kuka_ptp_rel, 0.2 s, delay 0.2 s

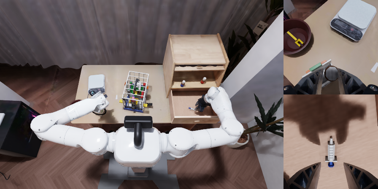R joints -15 -9 -7 -76 -159 -8 -65, 368 -453 83, 8 24 -97, -95 33 0, 36. L joints 0 -11 16 -134 -141 -12 82, 355 313 173, 39 31 -87, 66 -75 3, 20. Camera -173 -10 1274, 48 -1 -88, 1 -100 1

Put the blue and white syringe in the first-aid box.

R: PTP_REL {A1 -0.02, A2 -0.04, A3 0.01, A4 0.00, A5 0.00, A6 0.00, A7 -0.06}
R: GRIP(35.0)
L: PTP_REL {A1 0.11, A2 0.08, A3 0.04, A4 -0.12, A5 0.13, A6 -0.10, A7 -0.09}
L: GRIP(0.0)
